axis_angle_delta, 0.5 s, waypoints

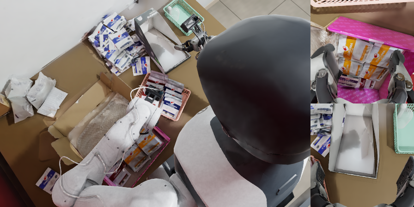R 456 -234 193, 80 14 -58, 15 -99 -3, 120. L 274 103 128, 11 -8 -99, -90 -44 -6, 81. Camera 86 194 1125, 21 -16 -96, -59 -81 0

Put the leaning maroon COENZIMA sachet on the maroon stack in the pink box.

left position: 8.8 -11.5 -3.5; rotation: -0.52 -0.17 0.84 11.6; gripper: 8.1
